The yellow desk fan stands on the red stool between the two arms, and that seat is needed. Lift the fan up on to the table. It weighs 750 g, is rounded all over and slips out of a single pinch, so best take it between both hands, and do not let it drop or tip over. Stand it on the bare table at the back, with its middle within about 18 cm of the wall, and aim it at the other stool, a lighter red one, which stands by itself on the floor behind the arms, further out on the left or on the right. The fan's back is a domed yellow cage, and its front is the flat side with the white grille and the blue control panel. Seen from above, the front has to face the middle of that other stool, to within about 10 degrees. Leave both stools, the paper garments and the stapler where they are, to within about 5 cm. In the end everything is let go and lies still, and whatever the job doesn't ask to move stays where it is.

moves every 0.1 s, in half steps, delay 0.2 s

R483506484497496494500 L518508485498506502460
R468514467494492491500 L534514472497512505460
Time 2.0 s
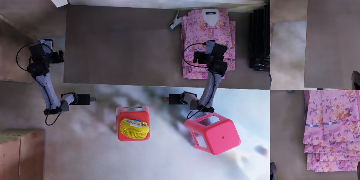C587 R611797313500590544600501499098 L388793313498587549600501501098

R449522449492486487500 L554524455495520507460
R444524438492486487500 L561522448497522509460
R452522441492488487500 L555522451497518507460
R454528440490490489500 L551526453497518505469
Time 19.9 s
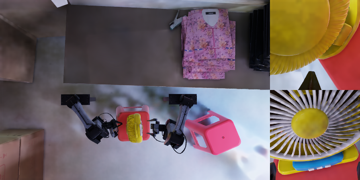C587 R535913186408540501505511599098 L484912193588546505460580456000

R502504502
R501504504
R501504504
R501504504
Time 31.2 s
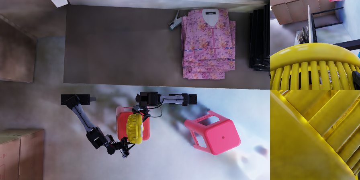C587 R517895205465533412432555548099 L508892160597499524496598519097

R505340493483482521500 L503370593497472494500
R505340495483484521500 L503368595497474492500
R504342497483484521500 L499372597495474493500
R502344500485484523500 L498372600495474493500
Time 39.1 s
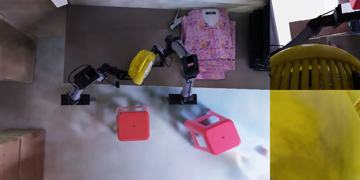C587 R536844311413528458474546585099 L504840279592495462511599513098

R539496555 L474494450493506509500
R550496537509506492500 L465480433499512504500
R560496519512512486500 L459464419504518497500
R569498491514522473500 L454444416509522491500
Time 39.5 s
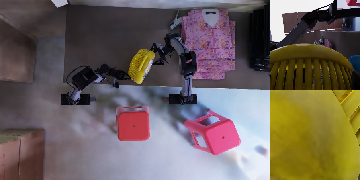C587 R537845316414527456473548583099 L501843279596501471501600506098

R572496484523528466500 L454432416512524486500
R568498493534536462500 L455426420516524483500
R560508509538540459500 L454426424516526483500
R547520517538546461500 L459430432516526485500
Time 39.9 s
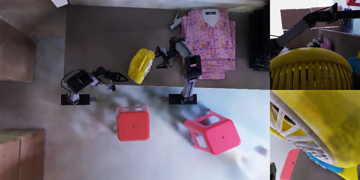C587 R545845306415539463487551585099 L495837275596500473502600506098

R540524524540548461500 L461438435514526488500
R533520529541552465500 L464450441511526490500
R526512534544554469500 L467462443511526492500
R522510537544558471500 L474474441509528494500
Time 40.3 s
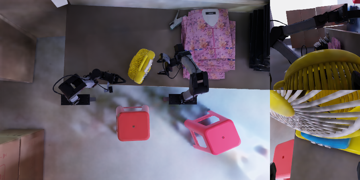C587 R550850298420558482511542590099 L491829273596496473507599510098

R523506541542560473500 L478482441510528496500
R523504545543564477500 L483486442509528494500
R522498549543566479500 L483486442509528494500
R522498551542570481500 L483484442511528494500
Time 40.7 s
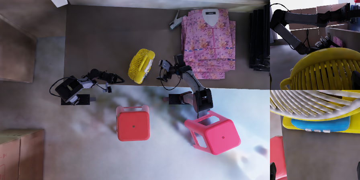C587 R552855292430571504533528590099 L490827273596497473506599510098

R521494557542572485500 L483486442511528494500
R522490563541576489500 L486486448511526494500
R523486567543578493500 L489490459509522494500
R517478568544580499500 L493494469507516495500
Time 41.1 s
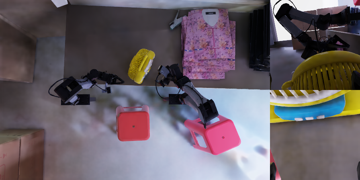C587 R553861287444579526554512583099 L489826270595496469507599511098

R513470569547580505500 L495496479506510497500
R502464562551580514500 L496496488504506497500
R493458556554580522500 L499496496
R480456542554572532500
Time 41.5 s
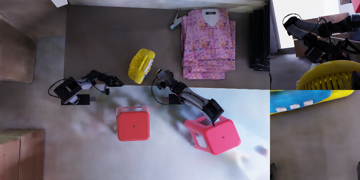C587 R554867286460579546572496570099 L488826266593496462510599513098

R473450537551566540500
R471444535546558545500 L501500504
R479448534538550545500 L501500504
R483452531531542542500
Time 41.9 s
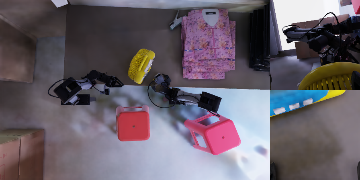C587 R550869282468569565582486555099 L488825266592496462510599514098

R484454527527534540500 L501500504
R484454525524528537500
R481456523522524535500
R481456521521522533500
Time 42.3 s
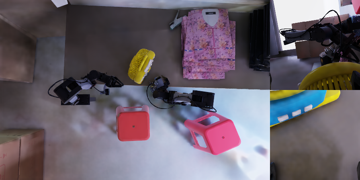C587 R549869281469561573588489547099 L488825266592495462511598514098

R481458519519522531500
R481458519519522531500
R483458523517520530500
R484458527515520528500
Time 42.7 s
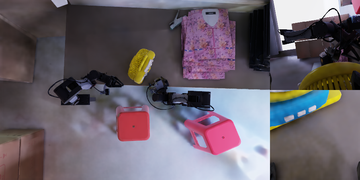C587 R548869279468557576589490545099 L488825266592495462511598514098

R486458529512518526500
R486458529512518524500
R488460528512516522500
R488460528512516522500
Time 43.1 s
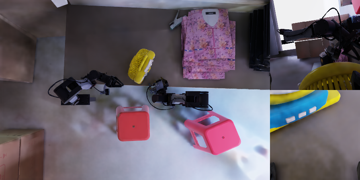C587 R548869279468555577590492544099 L488825266592495462511598514098

R488462524511514520500
R489470518509510517500
R490478512506506511500
R491484506503504508500
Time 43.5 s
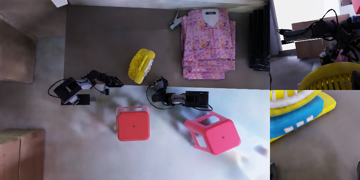C587 R547866282468550581592496539099 L488825266592495462510599514098

R494492503
hold
R502504498
R502504498
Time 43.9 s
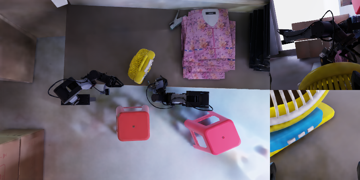C587 R546863283468547582593499537099 L488825266592495462510599513098

R502504498
R502504498
R502504498
R502504498
R502504498
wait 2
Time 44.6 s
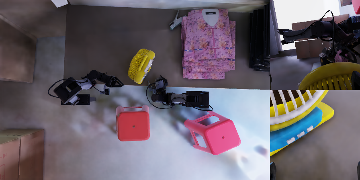C587 R546864283468547582593499537099 L488825266592495462510599513098

hold
R493504509500498500471
R486506516500498500471
R476508524500496500484
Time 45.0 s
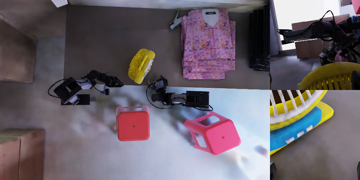C587 R546864283468547582593498537086 L488825266592495462510599513098

R464508528500492502500
R446502529501490506500
R436498528503490508500
R421494523506490509500
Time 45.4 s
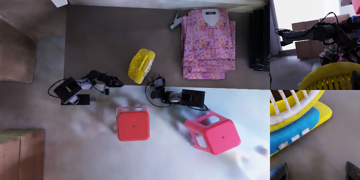C587 R545867288472548583594496535070 L488825266592495462510599513098

R416492519506490509500
R414492520505490507500
R411490526506492509500
R412492532503494508500
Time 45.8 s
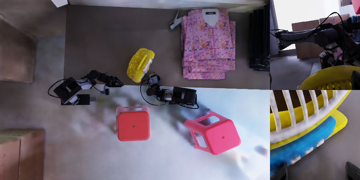C587 R534867291469546583593496537070 L488825266592495462510599513098

R415494536503494508500
R419496541501494506500
R424500543500494502500
R429500548500494502500
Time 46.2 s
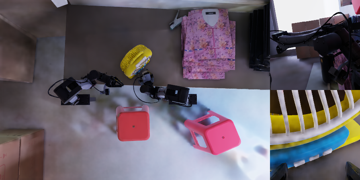C587 R521866297468543584593498537070 L488825266592496462510599513098

R431504551500492498500
R442508556499492496500
R453514558499492494500
R470516539497492492500
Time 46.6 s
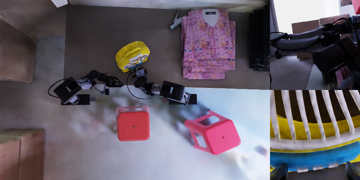C587 R510864307467541585593501536070 L488825266592496462510599513098

R479520534497492492500
R480518529497492492500
R478518530497492494500
R480518529497492494500
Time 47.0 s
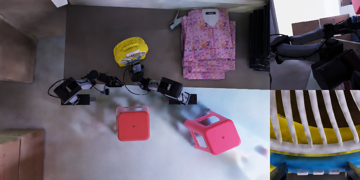C587 R506864314467541585593500536070 L488825266592496462510599513098

R487520518497492494500
R488520514497492494500
R488520512497492494500
R488518514497492494500
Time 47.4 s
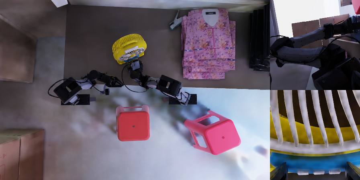C587 R504864318467541585593500536070 L488825266592496462510599513098

R488518516497492496500
R488518516497494496500
R490518512497494496500
R491518508497494496500
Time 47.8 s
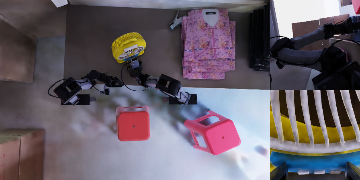C587 R503864321467541585593500537070 L488825266592496462510599513098

R494518501497494494500
R494518499497494494500
R496518499497494496500
R496518499497494496500
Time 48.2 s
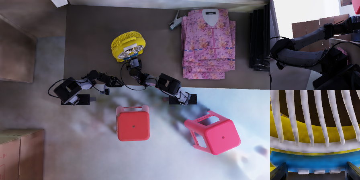C587 R502865321467541585593500537070 L488825266592496462510599513098

R496514499498494498500
R496508501
R496496501
R496494501
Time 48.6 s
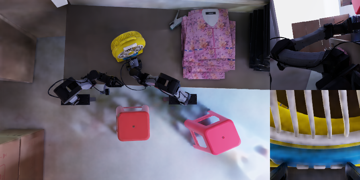C587 R502867321466544583592498539070 L488825266592496462510599513098

R496494501
R498494500
R498494500
R498494500
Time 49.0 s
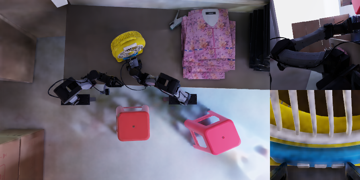C587 R502867321465544583592498539070 L488825266592496462510599513098

R500496500
hold
hold
hold
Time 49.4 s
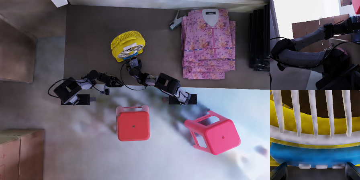C587 R501867321465543583592499539070 L488825266592496462510599513098

hold
R496500513
R492500526
R483500543
R475500559
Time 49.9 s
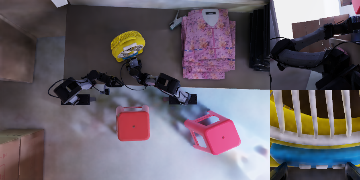C587 R501867322465543583592499539070 L488825266592496462510599513098

R471502570
R469506574
R468510576497498492500
R467514574495498493500
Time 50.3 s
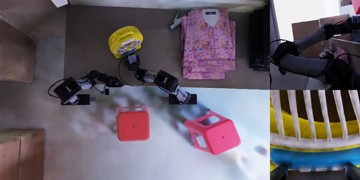C587 R497865333465540584592502538070 L488825266592496462510599513098

R471518573494484491500
R479522572494472489500
R481526574494464489500
R475526575494458489500
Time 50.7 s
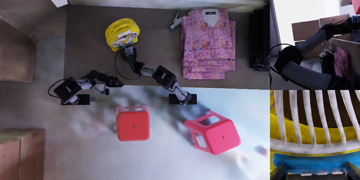C587 R491864346461539583591502541070 L488825266592496462510599513098

R464526568494454489500
R455526562494450489500
R448528555492450489500
R443532550492448491500
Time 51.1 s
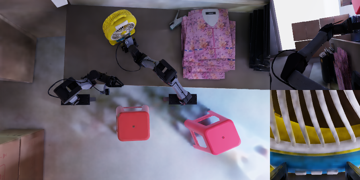C587 R489864361449539577583501555070 L488825266592496462510599513098

R443534535491458491500
R443536523490470489500
R449538510488480490500
R455538507488488490500
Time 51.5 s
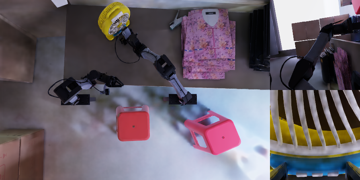C587 R482863373436537567573500569070 L488825266592496462510599513098

R471540495488490490500
R484540486488492490500
R500538472488494490500
R508530464491494491500
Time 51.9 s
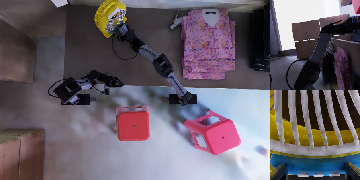C587 R477864377435539565571499571070 L488825266592496462510599513098

R526512449491494493500
R535472442495494497500
R546432436498494498500
R549408438
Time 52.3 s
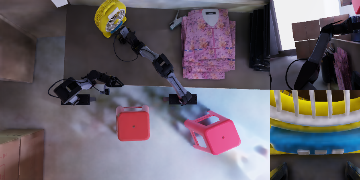C587 R482870371436545563570500571070 L488825266592496462510599513098

R542388447505496507500
R534376458508496509500
R514402475509496509500
R504436487505496507500
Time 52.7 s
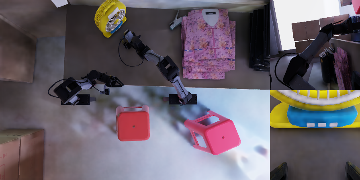C587 R490861361436547561569500572070 L488825266592496462510599513098

R499470494
R501488492
R501488492
R501486494
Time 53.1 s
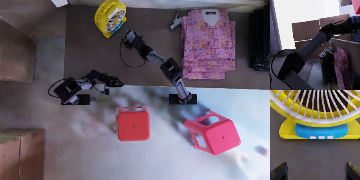C587 R491854360435544562569500572070 L488825266592496462510599513098

R499484496
R500482498
R500484498
R502490500
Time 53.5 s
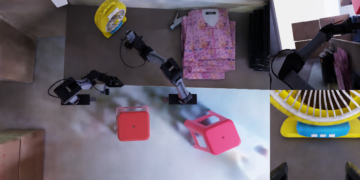C587 R491854359434544561568501573070 L488825266592496462510599513098

hold
R502508500
R502508500
R500506500
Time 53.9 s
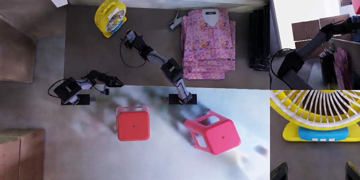C587 R491852359434543561568501573070 L488825266592496462510599513098

R500506500
R500504500
R500504500
R500504500
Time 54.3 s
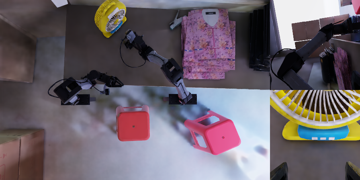C587 R491852359434544561568501573070 L488825266592496462510599513098

hold
R500504500
R500504500
R500504500
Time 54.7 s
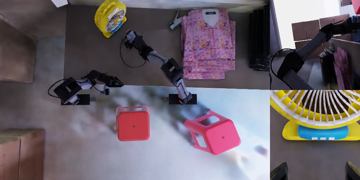C587 R491852359434544561568501573070 L488825266592496462510599513098

hold
hold
hold
hold
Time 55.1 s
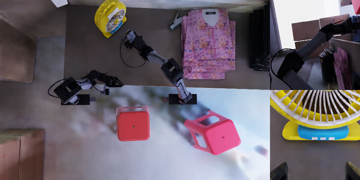C587 R491852359434544561568501573070 L488825266592496462510599513098

hold
hold
hold
hold
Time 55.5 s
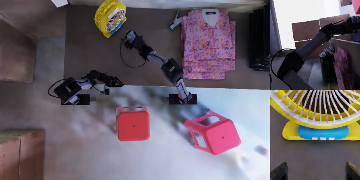C587 R491852359434544561568501573070 L488825266592496462510599513098

done
